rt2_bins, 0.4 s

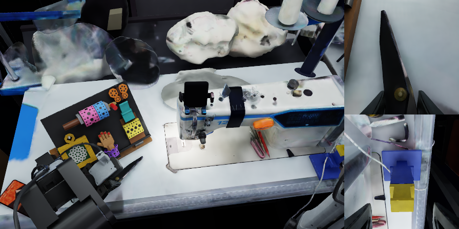R 219 -432 166, 1 -1 -100, -100 2 -1, 60. L 250 239 27, 36 -60 -72, -87 -49 -2, 31. Camera -95 109 820, 58 -7 -81, -13 -99 0

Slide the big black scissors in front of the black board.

0 128 128 128 128 128 128 98 130 132 123 129 128 129 223
